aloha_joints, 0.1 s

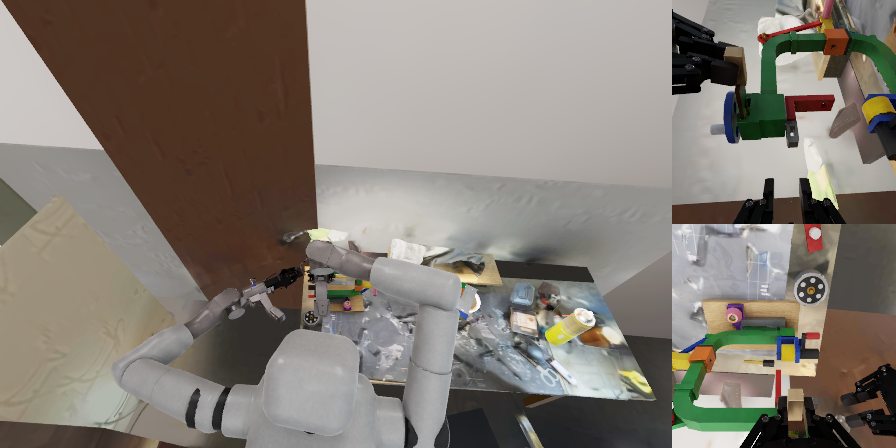R joints 131 4 -123 -87 18 -27 61, 423 36 263, 25 4 -97, -11 99 1, 14. L joints -40 67 66 -100 29 -20 17, 487 127 215, 59 -81 -6, -6 3 -100, 23. Camera -102 -39 1193, 65 4 -76, 8 -100 2
[-0.701, 1.166, 1.154, -1.746, 0.512, -0.346, 0.296, 0.32, 2.287, 0.074, -2.140, -1.520, 0.318, -0.478, 1.059, 0.20]

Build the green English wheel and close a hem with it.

[-0.701, 1.166, 1.154, -1.746, 0.512, -0.346, 0.296, 0.31, 2.280, 0.069, -2.143, -1.502, 0.315, -0.488, 1.060, 0.16]
